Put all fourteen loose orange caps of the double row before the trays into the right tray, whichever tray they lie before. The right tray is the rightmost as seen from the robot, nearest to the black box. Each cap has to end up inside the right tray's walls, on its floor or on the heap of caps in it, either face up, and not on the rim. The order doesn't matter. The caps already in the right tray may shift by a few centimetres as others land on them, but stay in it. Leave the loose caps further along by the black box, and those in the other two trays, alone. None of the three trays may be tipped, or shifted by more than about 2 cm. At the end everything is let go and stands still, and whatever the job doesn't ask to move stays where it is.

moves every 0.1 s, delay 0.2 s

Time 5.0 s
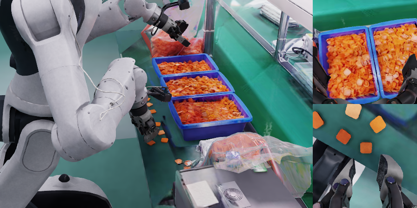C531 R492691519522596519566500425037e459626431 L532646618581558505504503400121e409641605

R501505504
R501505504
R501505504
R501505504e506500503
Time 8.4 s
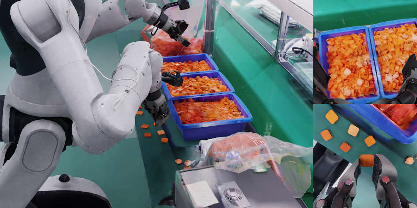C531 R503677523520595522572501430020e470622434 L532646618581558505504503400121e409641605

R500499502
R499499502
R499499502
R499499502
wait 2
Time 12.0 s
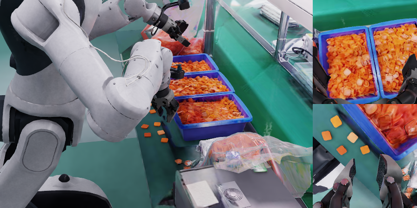C531 R507676526519594530585500448036e478611431 L532646618581558505504503400121e409641605

R496528496
R501522497500499501500
R499513500
R501511500
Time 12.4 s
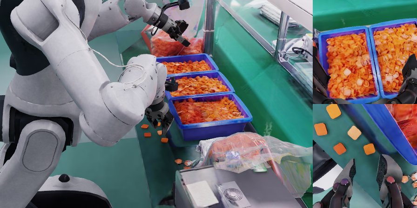C531 R503687524518594531587499451036e475613429 L532646618581558505504503400121e409641605

R502511501
R502511500
R502509500
R502507500
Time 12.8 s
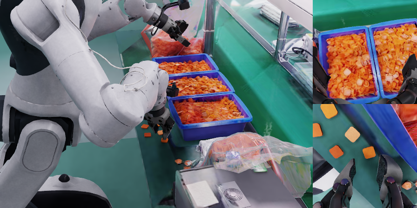C531 R504691524517594531588500452036e475614430 L532646618581558505504503400121e409641605

R502507500
R502507501
R501507501
R501505500
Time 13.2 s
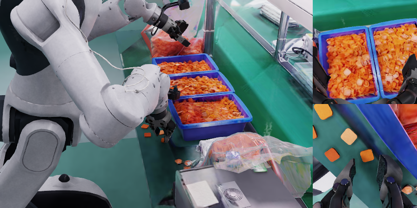C531 R505694524517594531588500452036e475615431 L532646618581558505504503400121e409641605

R500503500
hold
hold
hold
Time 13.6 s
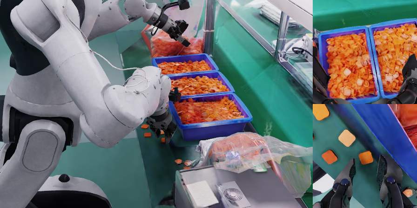C531 R505696524517594531588500452036e475616431 L532646618581558505504503400121e409641605

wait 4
R500504500
R500508501
R500506500500500500463
R500503500500500500463
R500501500500500500476
R500500500500500500478
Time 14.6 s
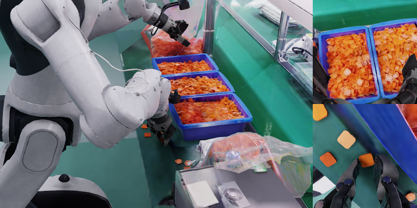C531 R505698524517594531588500452024e475616432 L532646618581558505504503400121e409641605

R496493499500500500478
R492486498500500500478
R490468497498500500490
R492454497497500501490
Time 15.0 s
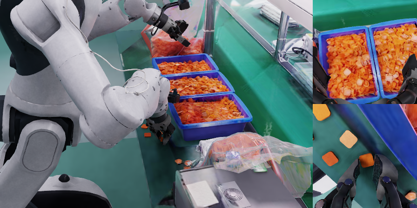C531 R504696525517594531588500452022e475616432 L532646618581558505504503400121e409641605

R507447504
R520448505499500500490
R517468504
R508486505
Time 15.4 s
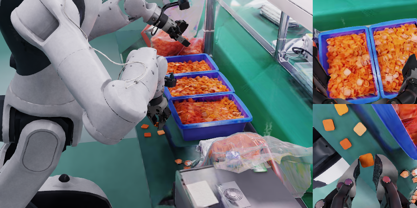C531 R502680524514595527588501452022e477612430 L532646618581558505504503400121e409641605

R500498501
hold
hold
R513499503
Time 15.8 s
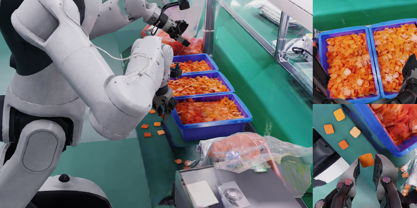C531 R505674525515595527588500452022e480610431 L532646618581558505504503400121e409641605

R525499506500498500490
R535498508500498499490
R536498508500498499490
R536499508500498500490
R535500508500498500490
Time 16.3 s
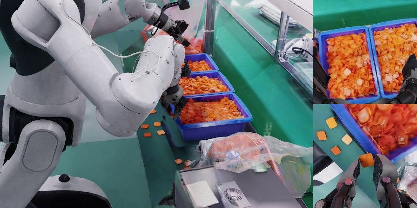C531 R514675527514595528590500455022e483610435 L532646618581558505504503400121e409641605

R535503508500498499490
R534505509500498499490e515495517
R529510508500498500490e513496516
R524515505500497500490
